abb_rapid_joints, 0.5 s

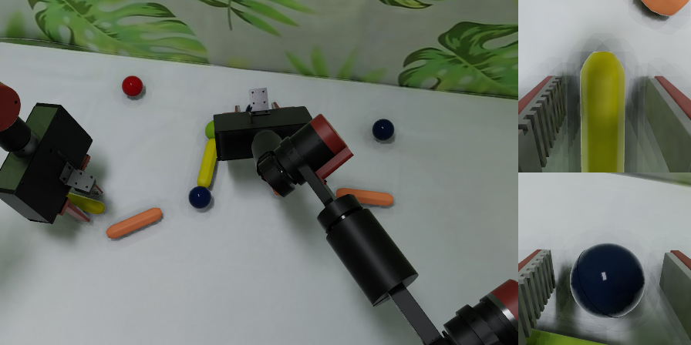R joints 148 -113 -122 -29 -9 47 35, 613 6 28, 73 13 -68, 18 -98 -1, 53. L joints -117 -87 116 -88 -33 105 70, 439 252 24, -7 -30 -95, -97 23 0, 39. Camera 55 -34 932, 44 3 -90, 6 -100 0
T_ROB_R: MoveAbsJ [147.9,-112.8,-121.7,-29.2,-9.3,46.8,35.4], vmax, fine, tool0;
T_ROB_R: g_MoveTo 52.7;
T_ROB_L: MoveAbsJ [-116.7,-86.6,115.8,-87.9,-33.2,105.1,70.4], vmax, fine, tool0;
T_ROB_L: g_MoveTo 38.7;

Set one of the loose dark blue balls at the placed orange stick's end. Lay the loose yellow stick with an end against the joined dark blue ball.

T_ROB_R: MoveAbsJ [148.3,-113.1,-122.0,-27.6,-9.6,45.6,36.0], vmax, fine, tool0;
T_ROB_R: g_MoveTo 52.5;
T_ROB_L: MoveAbsJ [-116.3,-86.6,115.9,-87.3,-32.9,104.2,70.8], vmax, fine, tool0;
T_ROB_L: g_MoveTo 39.5;
